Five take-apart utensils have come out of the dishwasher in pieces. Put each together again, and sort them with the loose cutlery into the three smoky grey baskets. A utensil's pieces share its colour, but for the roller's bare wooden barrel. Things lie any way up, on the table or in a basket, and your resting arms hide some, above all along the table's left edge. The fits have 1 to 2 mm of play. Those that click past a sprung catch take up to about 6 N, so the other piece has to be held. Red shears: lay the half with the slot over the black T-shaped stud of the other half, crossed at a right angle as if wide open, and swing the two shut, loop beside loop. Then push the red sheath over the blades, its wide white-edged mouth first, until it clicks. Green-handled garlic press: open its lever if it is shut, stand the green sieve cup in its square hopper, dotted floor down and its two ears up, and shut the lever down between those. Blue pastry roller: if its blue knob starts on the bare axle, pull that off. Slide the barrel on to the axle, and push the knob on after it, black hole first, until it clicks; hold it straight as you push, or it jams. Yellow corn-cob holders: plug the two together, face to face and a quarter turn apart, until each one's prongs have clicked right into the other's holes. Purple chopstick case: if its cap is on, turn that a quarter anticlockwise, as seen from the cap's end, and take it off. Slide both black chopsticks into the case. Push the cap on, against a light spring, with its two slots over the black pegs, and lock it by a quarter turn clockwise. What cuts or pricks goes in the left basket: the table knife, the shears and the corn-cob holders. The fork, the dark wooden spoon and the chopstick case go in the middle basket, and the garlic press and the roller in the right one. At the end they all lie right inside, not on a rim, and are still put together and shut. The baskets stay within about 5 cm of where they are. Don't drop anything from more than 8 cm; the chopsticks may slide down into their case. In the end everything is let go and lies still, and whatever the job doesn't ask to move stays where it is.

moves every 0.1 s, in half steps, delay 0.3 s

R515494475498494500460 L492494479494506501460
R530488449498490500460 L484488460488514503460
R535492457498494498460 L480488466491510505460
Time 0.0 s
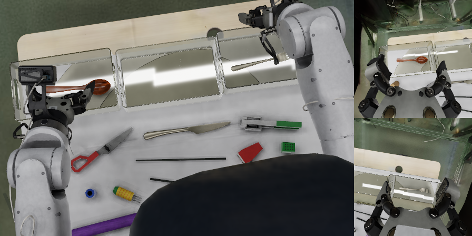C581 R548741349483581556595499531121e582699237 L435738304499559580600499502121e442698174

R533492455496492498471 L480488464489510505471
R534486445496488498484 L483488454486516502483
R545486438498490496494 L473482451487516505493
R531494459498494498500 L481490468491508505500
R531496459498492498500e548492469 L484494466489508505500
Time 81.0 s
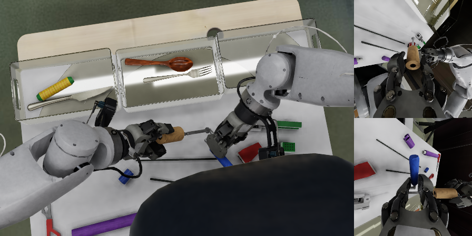C581 R520754262450560438434427483018e595656272 L493738272566572520547439564036e393663214

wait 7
L504504500
L508508501498500498490
L508514499498500496490
L506514499
L502510496
L500504500
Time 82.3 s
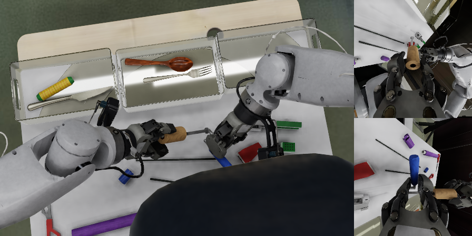C581 R519754262450560438434427483018e595656272 L495739272568571519546438564036e394664214

L498504500
L498504500
hold
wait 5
L498502498
L498502498
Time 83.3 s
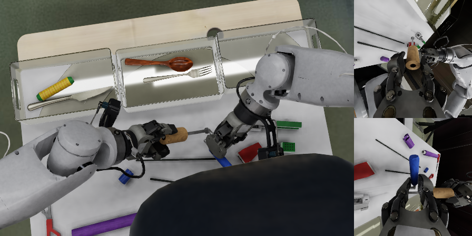C581 R519754262450560438434427483018e595656272 L495740272568571519546439564036e394665214

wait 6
L502502500502500500490
L506506501
L510510501
L512510503
L506506503
hold
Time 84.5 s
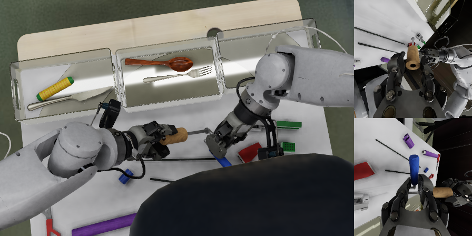C581 R519754262450560438434427483018e595656272 L495741272568571520546438564036e394665214

hold
hold
L518516504
L533534508
L539540508
L533538508
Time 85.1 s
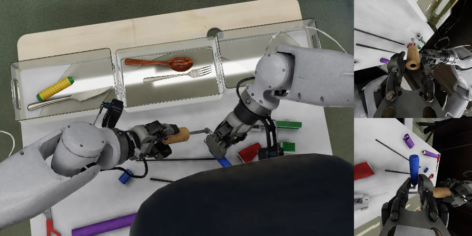C581 R519754262450560438434427483018e595656272 L498744273568571520546438564036e397668216

L521524506
L518520504
L517520506
L518520504500502500490
L514514503
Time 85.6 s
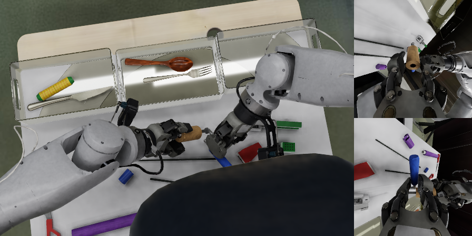C581 R519754262450560438434427483018e595656272 L504751275568571520546438564036e403673219

L510510503
L508510503
L510510503
L510510503
L510510503
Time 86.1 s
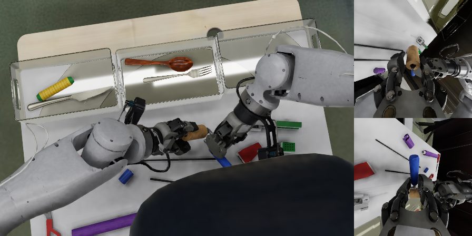C581 R519754262450560438434427483018e595657272 L508755276568571519546438563036e406675221

L506506501
hold
hold
hold
L500500500500500500514
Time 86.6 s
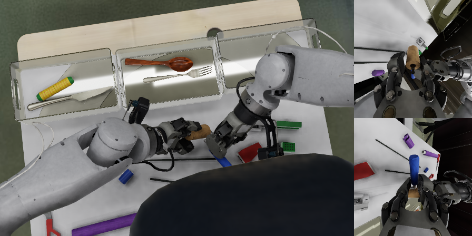C581 R519754262450560438434427483018e595657272 L509756276568571519546438563036e408677222

L500500500500500500514
L500500500500500500512
hold
hold
hold
hold
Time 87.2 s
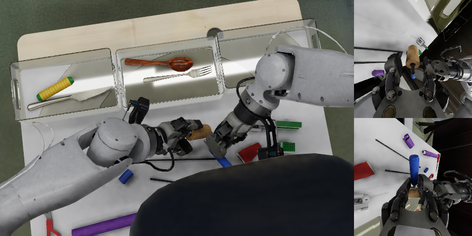C581 R519754262450560438434427483018e595657272 L509756276568571519546438563049e407676221

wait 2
L480480496
L461460490
L458442493506504503494
L468432495513508505494
L482446498512508505500
L479464492517512510500
L471472485525518515500
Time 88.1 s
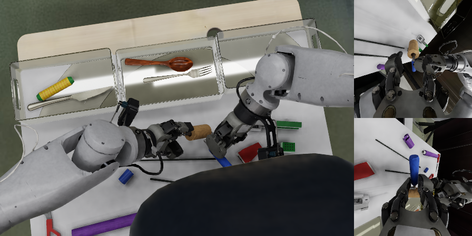C581 R519754262450560438434427483018e595657272 L502746273567571520550436559044e400670218

L464480476526522517500
L463488474526522517500e473474473
L465492474526522517500e475476471
L465494472524520517500
L465498472524522517500
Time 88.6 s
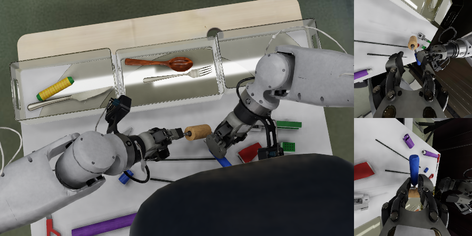C581 R519754262450560438434427483018e595657272 L494740269561575526568434533044e393662214

L465500474524522519500
L467502474522522518500
L468502476522524518500
L466504476522524520500
L468506476522522520500
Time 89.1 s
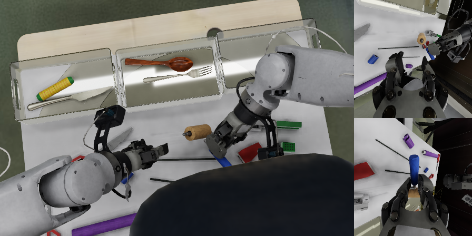C581 R519754262450560438434427483018e595657272 L486741263554578531581441506044e388657209

L466508476522522520500
L467510474522522520500
L465512474520522520500
L465514474518522522500
L463516474518524522500
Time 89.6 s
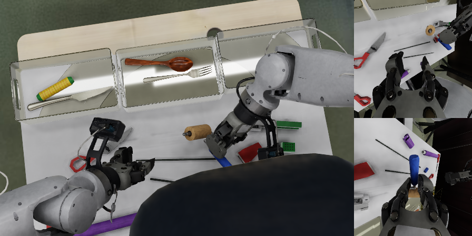C581 R519754262450560438434427483018e595657272 L477743257547580538588459477044e385651205

L463518472520524522500
L461530472518522524500
L463538472518522524500
L474552481512516517500e505522494
L489554489505510511500e510532501
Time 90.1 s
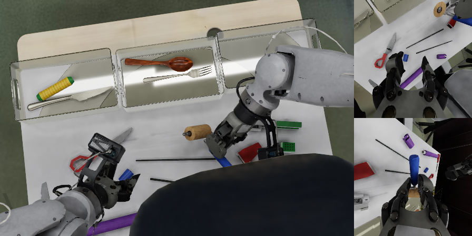C581 R519754262450560438434427483018e595657272 L467749250538581544585487449044e384650202

L496546496503506506500
L496538498504504504500
L496526500
L498522498502502502500
L500518500
